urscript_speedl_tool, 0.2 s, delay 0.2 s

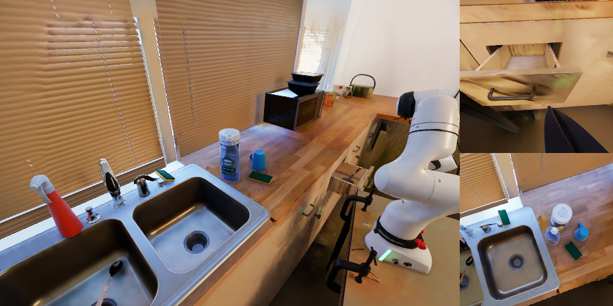R 913 749 960, -47 74 49, 71 -1 70, 0. Camera 855, 0 49 87, 100 1 0

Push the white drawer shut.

speedl(in_tool([0.005, 0.001, -0.007, 0.01, 0.02, -0.01]), a=5)
rq_move(255)
